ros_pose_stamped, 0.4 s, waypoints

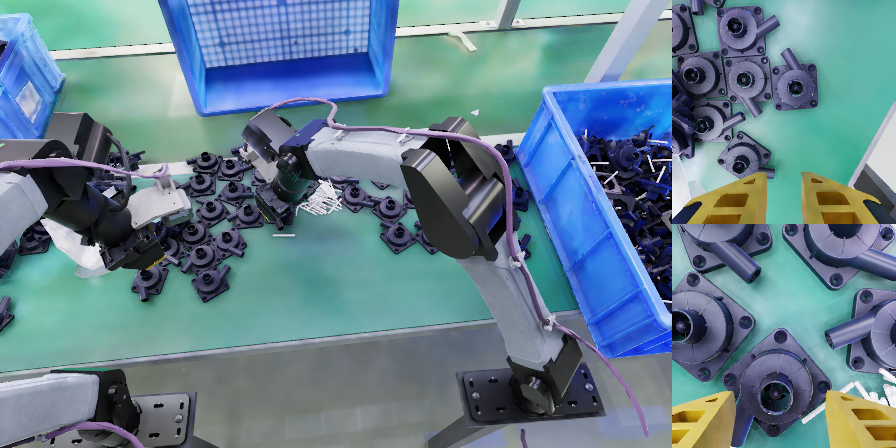R 378 71 42, 31 26 -92, 65 -76 0, 42. L 219 249 154, 14 -26 -96, -89 -47 0, 13. Camera -126 -2 719, 55 -4 -84, -7 -100 0
right_pose: {position: {x: 0.3781, y: 0.0709, z: 0.0418}, orientation: {x: -0.917, y: -0.341, z: -0.193, w: 0.071}}
right_gripper: {position: 0.0421}
left_pose: {position: {x: 0.2195, y: 0.2489, z: 0.1537}, orientation: {x: 0.846, y: -0.511, z: 0.128, w: 0.078}}
left_gripper: {position: 0.0134}

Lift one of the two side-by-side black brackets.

right_pose: {position: {x: 0.3753, y: 0.0719, z: 0.0322}, orientation: {x: -0.920, y: -0.333, z: -0.196, w: 0.070}}
right_gripper: {position: 0.0414}
left_pose: {position: {x: 0.2195, y: 0.2490, z: 0.1537}, orientation: {x: 0.847, y: -0.511, z: 0.129, w: 0.077}}
left_gripper: {position: 0.0135}
